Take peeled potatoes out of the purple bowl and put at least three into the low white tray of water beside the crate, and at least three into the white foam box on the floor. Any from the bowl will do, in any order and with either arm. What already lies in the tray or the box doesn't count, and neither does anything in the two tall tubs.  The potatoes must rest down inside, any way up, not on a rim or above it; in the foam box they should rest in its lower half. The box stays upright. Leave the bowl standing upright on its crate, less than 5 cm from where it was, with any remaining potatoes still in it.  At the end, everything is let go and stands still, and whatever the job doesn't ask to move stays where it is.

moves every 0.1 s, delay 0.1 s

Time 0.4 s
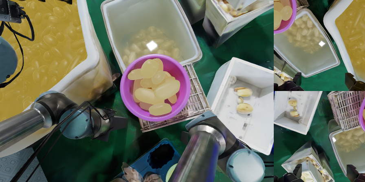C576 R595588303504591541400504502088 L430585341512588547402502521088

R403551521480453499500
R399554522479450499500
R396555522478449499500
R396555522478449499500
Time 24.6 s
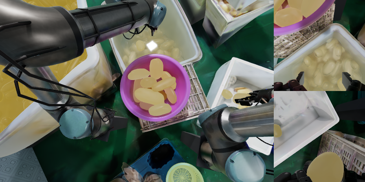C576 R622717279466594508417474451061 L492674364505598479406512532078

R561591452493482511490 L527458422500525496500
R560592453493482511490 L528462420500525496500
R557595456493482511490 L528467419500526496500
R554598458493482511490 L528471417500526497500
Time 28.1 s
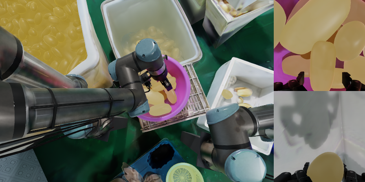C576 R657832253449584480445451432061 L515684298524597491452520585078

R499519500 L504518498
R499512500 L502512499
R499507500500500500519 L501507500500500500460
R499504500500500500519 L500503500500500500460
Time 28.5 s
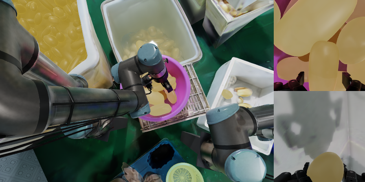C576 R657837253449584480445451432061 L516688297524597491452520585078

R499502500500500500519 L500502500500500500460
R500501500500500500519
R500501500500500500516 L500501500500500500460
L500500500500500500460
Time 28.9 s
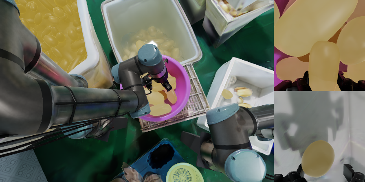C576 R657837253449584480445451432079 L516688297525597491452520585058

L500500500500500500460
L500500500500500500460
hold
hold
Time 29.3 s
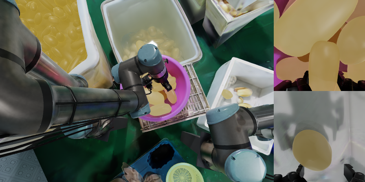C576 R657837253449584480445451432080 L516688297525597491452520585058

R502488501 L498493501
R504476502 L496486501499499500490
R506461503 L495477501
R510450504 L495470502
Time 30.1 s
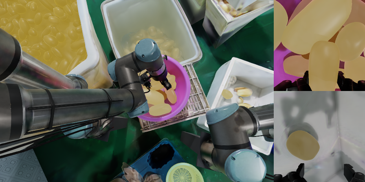C576 R659819254449583480446450432080 L514679298524597491451521585058

R498389504 L501444512
R493385506 L502443519500501499490
R486384511501500499509 L503448530500502498490
R480385515501501499509 L504452539499503498490
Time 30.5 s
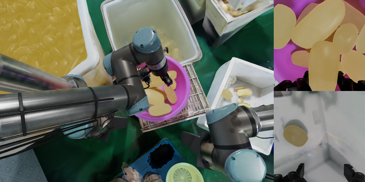C576 R658792255449584480446451432080 L514666301525596490452521585058

R472387521503504498509 L506466553499505497490
R465390525504507497509 L507478564498506496490
R457394531505510496500 L507492572498507495490
R451398535506512495500 L507502577498507494490
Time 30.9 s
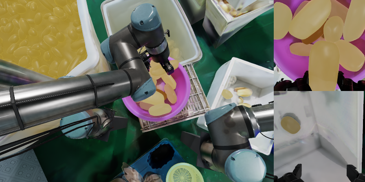C576 R651766260449585484442453433088 L516659313527596488456523587058

R445402539506513495500 L506510579498507494490
R442406543507513494500 L505515579498507494490
R439409545507514494500 L504520579498507494490
R437410546507514494500 L503523579498507494490
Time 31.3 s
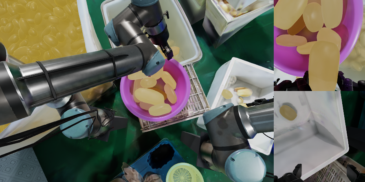C576 R638742269452587494434459438088 L517661332530594485462526589058

R436411546507514495500 L500529577498508494490
R435411546506513495500 L498533575497508494490
R434412546506513495500 L496538572497508494490
R434412546506513495500 L494542569497508494490
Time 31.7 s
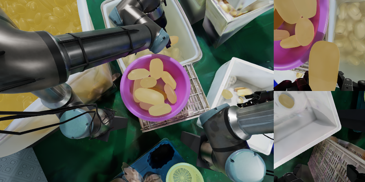C576 R625724279455589503426465443088 L518668348533593481469529590058

R434412546507513495500 L492546566497508494490
R434412546507513495500 L491550564497508494490
R434412546507513495500 L489554559498508494490
R434413546506513495500 L487558556498508494490
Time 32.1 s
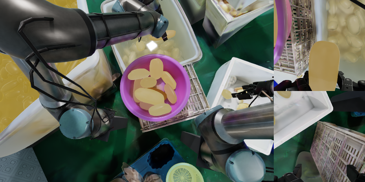C576 R608700292461591513418471451088 L516680365536590476477533592058

R432413545506513495500 L485561551498508494490
R430414544506513495500 L484564547498508494490
R426416542506513495500 L484566543497508494490
R423418540507513495500 L484569540497508494490
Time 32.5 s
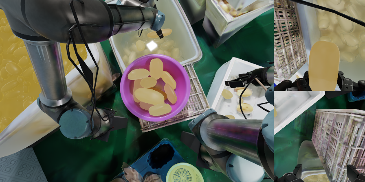C576 R592679303466592521412477459088 L512695377539588472485536592058

R418422537507514495500 L485571535497507494490
R413426534508514495500 L486573532497507494490
R406433528508515495500 L487575527498506495490
R401439524509516494500 L488576524499504496490
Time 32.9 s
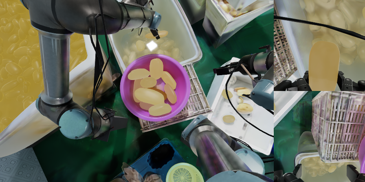C576 R572661311474592530407483468088 L509712385541585467493539592058

R395451516509516494500 L490578520499503497490
R390460510509517494500 L492578518
R387475500510517494500 L493579515
R385487492510518494500 L494579512
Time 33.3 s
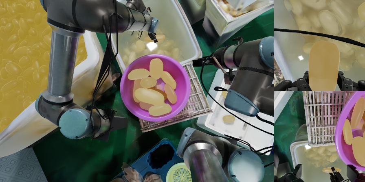C576 R547651315483591538402491480088 L507731390542584466496540592058

R386502485509516495500 L495574509
R388514480509515495500 L497569507
R400526482508514496500 L498561505
R411535484508513496500 L498554504
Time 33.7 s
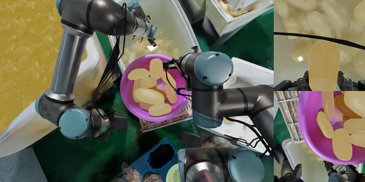C576 R521652312494589545400496493088 L506749392542584465496540592058

R435538491507512496500 L499544503
R455538498506510497500 L499537503
R473529500504507498500 L499525502
R485519502503504499500 L500516502
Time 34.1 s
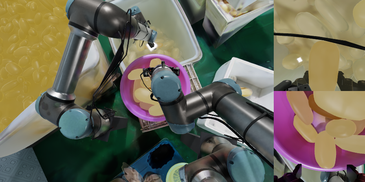C576 R506661310501586550400500503088 L506760392542584465496540592058

R492510501502502499500 L500508502
R496504501 L500503502
R498501501
hold
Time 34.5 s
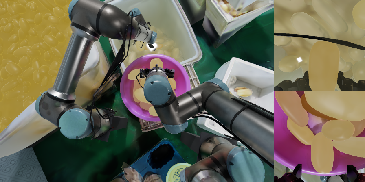C576 R504664310503586551400500504088 L506762392542584465496540592058

hold
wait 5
R501509505 L500509500
R501518510 L500517500
R502531518500501501500 L500528500
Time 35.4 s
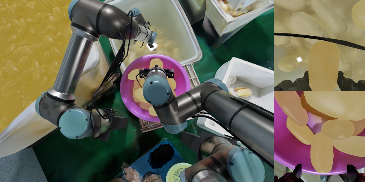C576 R504664311503585552400500504088 L505762393542584465496540592058

R503541524 L500537500
R503547527 L500542500
R503550528 L500544500
R503547527 L500541500
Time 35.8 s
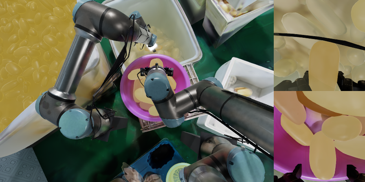C576 R504674316502586552400500505088 L505771393542584465496540592058

R502544526 L500538500
R502536520 L500531500
R501528516 L500525500
R501519510 L500517500
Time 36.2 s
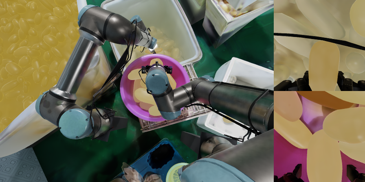C576 R505682322502586552400500505088 L505779393542584465496540592058

R501512506 L500511500
R501507503500500500460 L500507500501500500514
R500504501500500500460 L500504500501500500512
R500502501500500500460 L500503500501500500512
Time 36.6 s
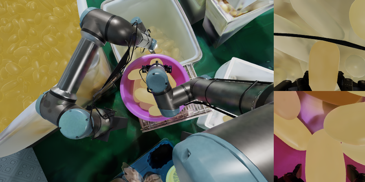C576 R505686324502585552400500505088 L505782393542584466496539592058

L500501500501500500512
R500500500500500500460 L500500500500500500512
R501498498500500500460
R501498497500500500460
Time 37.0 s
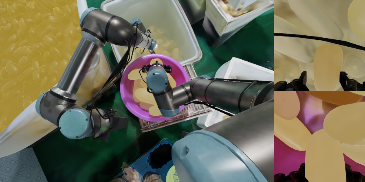C576 R505686324502585552400499505074 L505783393543584467496539592069

R501498497500500500460
R501498497
R501498498
R500498498
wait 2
R500489496 L499491499
R500480493499500499490 L498483500
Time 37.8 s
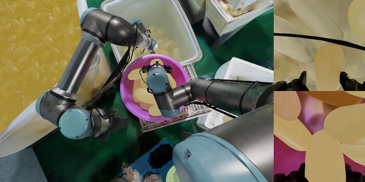C576 R505686323502586552400500505074 L505783393543584466496539592070

R499467491 L496474501
R499458490 L496466504
R499444492 L496458506
R499432494 L495454506
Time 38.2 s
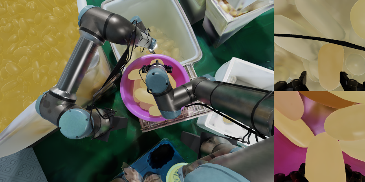C576 R505678321503586551400500505074 L505777393542584466496539592070

R501421496 L496447505
R503413497 L497441505
R514411495499501501490 L498433503
R525411493498501502490 L499426501
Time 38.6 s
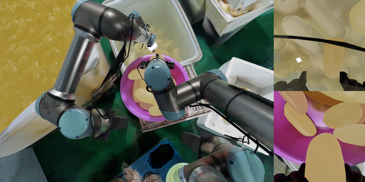C576 R505659320503586551400501505074 L504765393542584466496540592070

R549424486494502505490 L499420499
R569438480491502507490 L499417497
R587458474488503509490 L499415494500501501517
R598475471487503511490 L499414491500501501517
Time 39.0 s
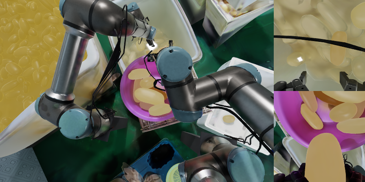C576 R518641317500589546400497507074 L503746393542584466496539592070

R603496468485504512490 L499415487501502501517
R604511467485504512490 L499415484501502501517
R601527468485504512490 L499416480502504502511
R598539469486504512490 L499417476503505503500
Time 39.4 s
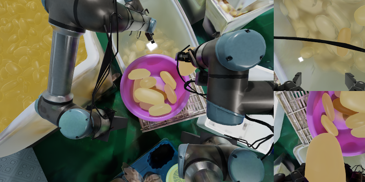C576 R543641309494594534401489511074 L503726390541584465497539592087

R594552471487504512490 L498419472504507503500
R590561472487504512490 L498420469504508504500
R585569474488504511490 L497422465504508504500
R580576475488503511490 L497423462504508504500
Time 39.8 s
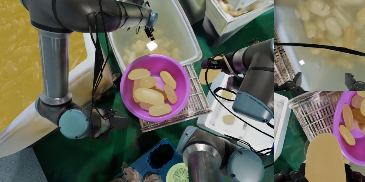C576 R566653303486596523403482516074 L503707383536587465501537593087

R575582476488503510490 L497425458504508504500
R572586477489503510490 L497427454504508504500
R568590478489503509490 L496430450504508505500
R566592479489503509490 L496433447504508505500
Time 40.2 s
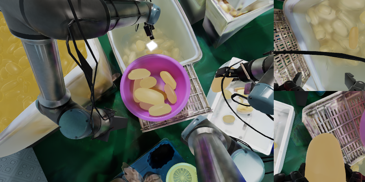C576 R584673298478597514405476520074 L502689373531589466506534594087

R565594479488503509490 L496437444505508505500
R564595479488503509490 L495439441505508505500
R563596479488503510490 L495443438505509504500
R564596480488503510490 L495446435505509504500
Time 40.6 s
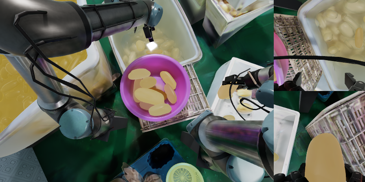C576 R600695293472596505408471525074 L501675359524591467511531594087

R563597480488503510490 L495451432504509504500
R563597480488503509490 L495454429504509505500
R563597480488503509490 L494460426504509505500
R563598480488503509490 L494464424504508505500
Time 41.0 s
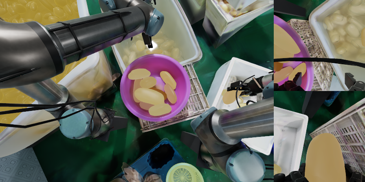C576 R615718289464593496411467531074 L500663343519593469517528594087

R562599481488503509490 L493469422504508505500
R560600481488503509490 L493472421505508504500
R555603482488503509490 L493477420505508504500
R551605483488503510490 L493480419504508504500
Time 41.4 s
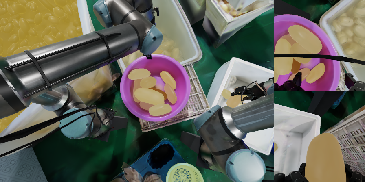C576 R630741284457590488414464537074 L499656324513595471522526594087

R544608485489503509490 L494486418504508504500
R540610486491503508490 L494491418504507504500
R532612488493502505490 L494498423504507504500
R527613490496501503490 L494505429504507504500
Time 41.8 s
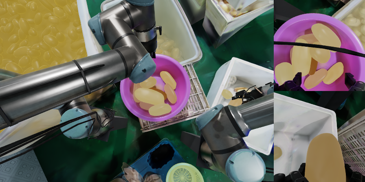C576 R642766281451585481418462542074 L498652304507596474527524593087

R519606492498501502490 L495511439503507504500
R514598494 L495516448503507504500
R508581496 L497519461503506503500
R504566497 L498521471503506503500
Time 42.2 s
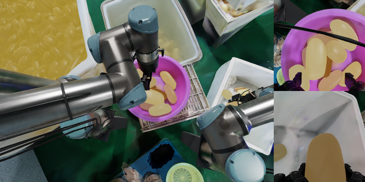C576 R646791280449584480419461543074 L497655290502597476532522592087

R502545498 L499517482502504502500
R500528499 L500511489501503501500
R500516499 L500506495
R499508499 L500503497
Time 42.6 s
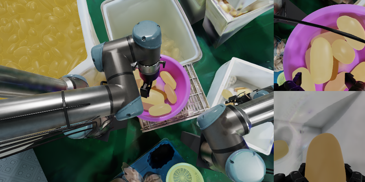C576 R647800279449584480419461543074 L496659286500597477534521591087

R499505499
R499503499
R500502500
R500501500
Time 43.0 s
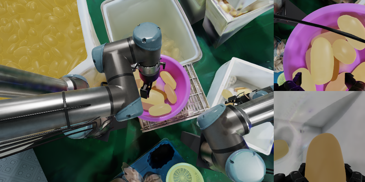C576 R647802279449584480419461543074 L496660285500597477535521591087

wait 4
R500509500 L500508499
R500518500 L501518497
R500533500 L501530494501499499500
R499545501 L501540492
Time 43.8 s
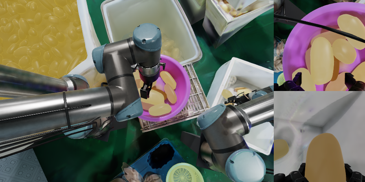C576 R647804279449584480419461543074 L496662285500597477535521591087

R500557501 L500546490
R499565501 L500549490
R499567501 L500549490
R499565501 L499548490
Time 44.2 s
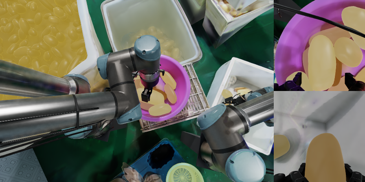C576 R647818279449584480419461543074 L497673282501598478535520592087

R499557501 L499544491
R499549501 L499540491
R499537501 L499532493
R499528501 L499525494
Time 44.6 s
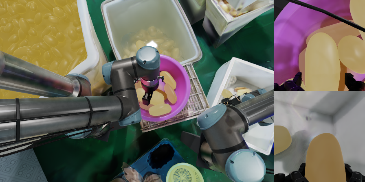C576 R647830279449584480419461543074 L497682280501598478535520592087

R499518501 L499517496
R499511501 L499511497
R499507501500500500515 L500506499500500500460
R499504501500500500515 L500503500500500500460
